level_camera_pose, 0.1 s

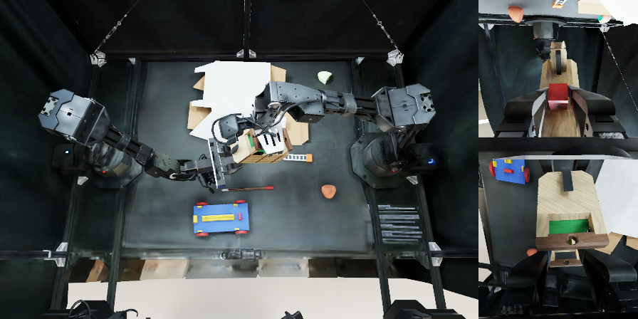R 68 743 289, -1 100 -3, -23 2 97, 35. L 19 855 278, 97 8 21, -22 0 98, 22. Camera 1022, 0 95 30, 100 0 0
R517686322499600497477502597035 L505714320597508521478500598022

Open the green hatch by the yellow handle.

R517689324497600498477502597034 L505714320597507521478500598000
